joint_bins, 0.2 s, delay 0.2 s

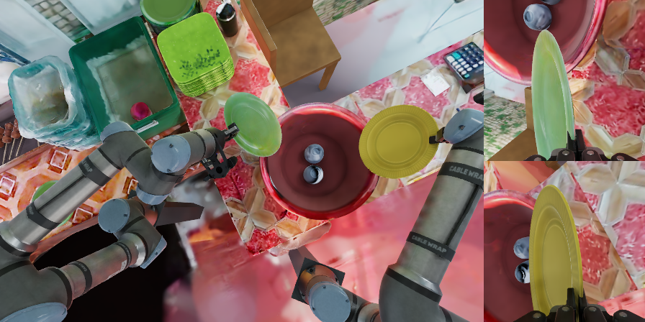R joints -97 -104 -73 -100 112 -24, 558 -489 529, -7 39 -92, 24 -89 -39, 6. L joints -115 -73 -115 -54 92 106, 382 68 528, 44 -18 -88, -65 61 -46, 4. Camera 219 -114 1382, 11 14 -98, 35 -93 -10

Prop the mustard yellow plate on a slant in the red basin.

129 129 127 128 128 128 0 126 118 138 116 122 141 0
